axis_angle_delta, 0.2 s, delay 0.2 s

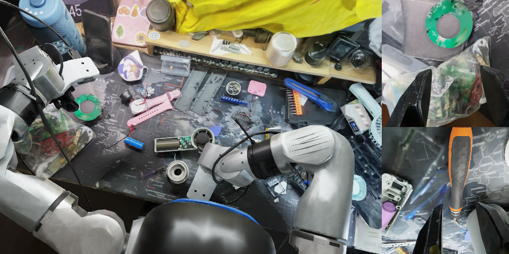R 188 -5 40, 8 -2 -100, 22 97 0, 30. L 246 355 121, -1 9 -100, -67 -74 -6, 44. Camera 86 26 737, 26 6 -96, 23 -97 0

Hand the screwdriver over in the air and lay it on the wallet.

right position: 0.0 -0.1 -1.1; rotation: -0.13 -0.96 -0.27 0.3; gripper: 3.0
left position: 0.0 0.0 0.0; rotation: 0.46 0.82 0.33 0.1
